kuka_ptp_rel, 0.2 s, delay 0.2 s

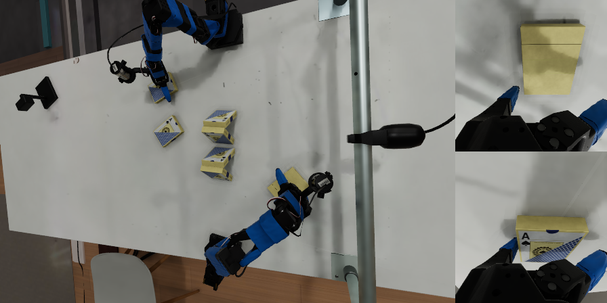R joints 69 10 40 8 95, 224 -197 10, 48 21 -85, -44 90 -2, 84. L joints 41 47 -45 79 94, -214 109 39, -11 -10 -99, 67 -74 0, 84. Camera -251 -32 645, 36 7 -93, -93 -1 -36

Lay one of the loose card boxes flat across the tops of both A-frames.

R: PTP_REL {A1 0.12, A2 -0.14, A3 -0.16, A4 -0.28, A5 0.30}
R: GRIP(25.2)
L: GRIP(85.3)
